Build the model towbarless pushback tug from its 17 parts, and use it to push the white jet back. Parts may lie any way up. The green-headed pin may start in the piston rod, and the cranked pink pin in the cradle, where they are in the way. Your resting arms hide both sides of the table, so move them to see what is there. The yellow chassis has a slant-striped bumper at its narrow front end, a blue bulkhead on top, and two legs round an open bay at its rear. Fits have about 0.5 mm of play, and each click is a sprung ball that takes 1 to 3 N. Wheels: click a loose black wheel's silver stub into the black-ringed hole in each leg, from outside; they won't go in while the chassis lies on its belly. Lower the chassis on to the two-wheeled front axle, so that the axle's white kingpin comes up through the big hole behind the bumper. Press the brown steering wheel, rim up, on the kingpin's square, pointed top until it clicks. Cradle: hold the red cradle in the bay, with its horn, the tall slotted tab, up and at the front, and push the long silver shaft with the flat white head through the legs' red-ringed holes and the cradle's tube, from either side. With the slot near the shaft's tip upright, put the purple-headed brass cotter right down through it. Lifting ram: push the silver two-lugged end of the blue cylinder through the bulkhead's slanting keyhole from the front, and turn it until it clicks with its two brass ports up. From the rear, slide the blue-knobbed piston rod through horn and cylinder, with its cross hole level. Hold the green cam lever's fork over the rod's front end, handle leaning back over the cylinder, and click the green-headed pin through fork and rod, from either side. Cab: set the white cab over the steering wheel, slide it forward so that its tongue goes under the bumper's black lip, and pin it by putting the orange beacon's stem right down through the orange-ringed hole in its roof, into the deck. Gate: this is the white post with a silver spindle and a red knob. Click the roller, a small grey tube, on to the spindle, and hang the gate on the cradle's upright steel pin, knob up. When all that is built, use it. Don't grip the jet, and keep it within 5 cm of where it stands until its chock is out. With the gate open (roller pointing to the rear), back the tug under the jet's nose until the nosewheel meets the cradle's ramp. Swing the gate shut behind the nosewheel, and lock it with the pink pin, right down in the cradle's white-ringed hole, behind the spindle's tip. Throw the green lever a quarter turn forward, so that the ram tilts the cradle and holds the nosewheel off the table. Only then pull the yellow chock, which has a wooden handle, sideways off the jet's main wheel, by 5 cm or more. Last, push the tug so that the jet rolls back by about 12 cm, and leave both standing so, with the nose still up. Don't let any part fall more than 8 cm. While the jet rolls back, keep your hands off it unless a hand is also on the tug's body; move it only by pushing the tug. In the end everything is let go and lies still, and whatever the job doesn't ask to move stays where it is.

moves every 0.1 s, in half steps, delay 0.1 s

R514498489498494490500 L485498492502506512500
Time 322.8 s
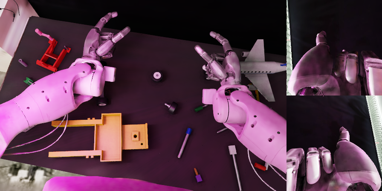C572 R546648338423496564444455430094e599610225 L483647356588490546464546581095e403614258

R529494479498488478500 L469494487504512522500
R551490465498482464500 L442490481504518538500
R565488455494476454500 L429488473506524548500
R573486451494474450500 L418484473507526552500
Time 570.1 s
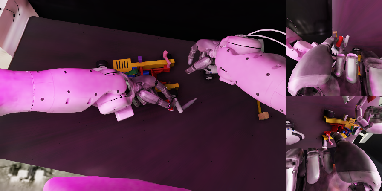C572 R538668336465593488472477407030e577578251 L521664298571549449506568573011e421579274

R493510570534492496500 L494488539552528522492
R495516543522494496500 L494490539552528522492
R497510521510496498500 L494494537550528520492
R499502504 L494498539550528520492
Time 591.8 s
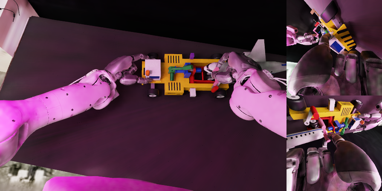C572 R561666324470593522437497423011e594570237 L504686333583556498495511599064e417615264

R529498481
R534498486
R535500490
R536500496
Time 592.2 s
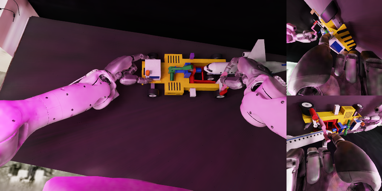C572 R568666321470593522437497422011e596569234 L504686333583556498495511599064e417615264

R536500500
R533500505
R528500508
R519500505
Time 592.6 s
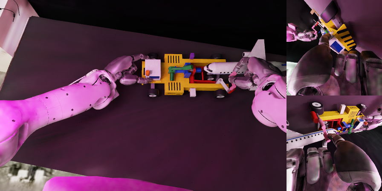C572 R575666322470593522437498422011e598569232 L504686333583556498495511599064e417615264

R513500504
R509502505
R507502503
hold
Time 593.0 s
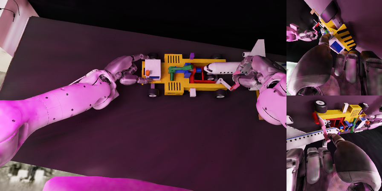C572 R577666323470593522437497422011e598569232 L504686333583556498495511599064e417615264

hold
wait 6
R496488499
R493478497500502498492
R495456507
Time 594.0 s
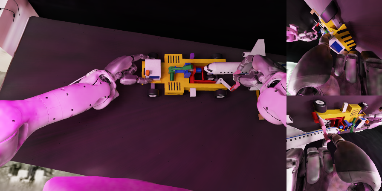C572 R576664322470593522436498423011e598568232 L504686333583556498495511599064e417615264

R495440517
R493450546
R492466570
R487484579
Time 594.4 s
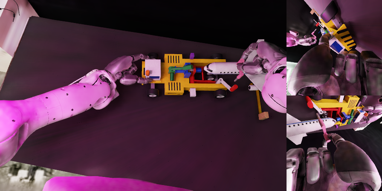C572 R576654332471593522436498423011e595566234 L504686333583556498495511599064e417615264

R484492584
R481504578
R480512574
R486536551
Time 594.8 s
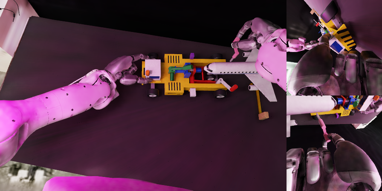C572 R573654349471593522436498423011e586572244 L504686333583556498495511599064e417615264

R489556528
R493560507
R493556495
R497546492
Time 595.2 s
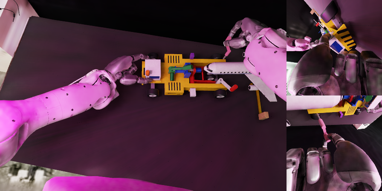C572 R572665352471593522436498423011e581581249 L504686333583556498495511599064e417615264

R496538490
R497524492500500498492
R497516496
R498508498
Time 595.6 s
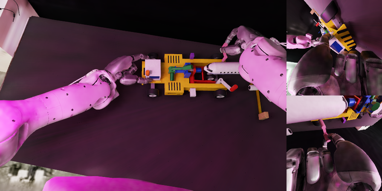C572 R571671351471593522436498423011e580585250 L504686333583556498495511599064e417615264

hold
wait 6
R500502500
R500506500
R500508500
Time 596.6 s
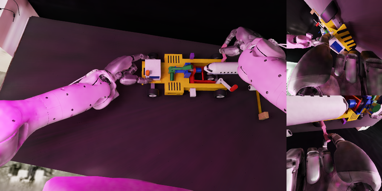C572 R571672351471593522436498423010e580585250 L504686333583556498495511599064e417615264

R500506500
R500506500
R500506500
R498506500
